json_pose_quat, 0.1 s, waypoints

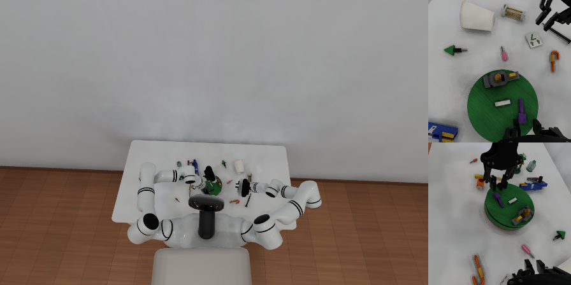R 331 -181 115, 34 46 -82, 94 -7 34, 13. L 306 9 97, 10 -26 -96, -93 -37 0, 26. Camera -149 -22 1473, 50 0 -86, 1 -100 1
{"right": {"position": [0.331, -0.181, 0.115], "rotation": [0.043, -0.671, -0.680, -0.293], "gripper": 0.013}, "left": {"position": [0.306, 0.009, 0.097], "rotation": [0.078, 0.818, -0.558, 0.116], "gripper": 0.026}}

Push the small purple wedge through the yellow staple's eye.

{"right": {"position": [0.338, -0.191, 0.125], "rotation": [0.068, -0.720, -0.633, -0.276], "gripper": 0.014}, "left": {"rotation": [0.079, 0.818, -0.557, 0.117], "gripper": 0.025}}
